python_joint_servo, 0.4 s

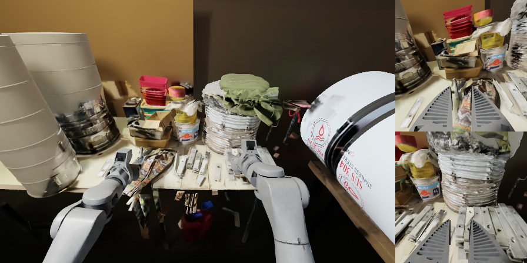R joints -56 10 -10 -131 -13 -66 1, 626 -151 176, 87 3 -49, 3 -100 0, 42. L joints 68 13 -4 -130 -7 43 5, 609 310 171, 93 9 -35, 3 -99 -17, 43. Base. Camera 52 27 670, 84 0 -54, 1 -100 1
right.servo_j([-0.969, 0.167, -0.168, -2.292, -0.229, -1.153, 0.015])
right.gripper.move(0.042)
left.servo_j([1.186, 0.233, -0.074, -2.273, -0.115, 0.758, 0.080])
left.gripper.move(0.043)
base.move(0.000, 0.000, 0.000)

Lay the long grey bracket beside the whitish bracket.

right.gripper.move(0.044)
left.servo_j([1.095, 0.250, 0.099, -2.158, -0.229, 0.704, 0.181])
left.gripper.move(0.044)
